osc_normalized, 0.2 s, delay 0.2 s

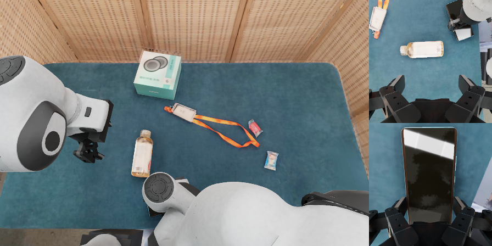R 194 69 30, -6 4 -100, -94 -33 4, 72. L 329 230 292, -1 -15 -99, -100 0 1, 85. Camera 162 -9 908, 36 4 -93, 10 -99 0

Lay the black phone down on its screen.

[0.018, -0.018, 0.157, 0.135, 0.020, -0.025, 0.25, 0.018, -0.072, -0.051, -0.149, -0.003, 0.001, -1.00]
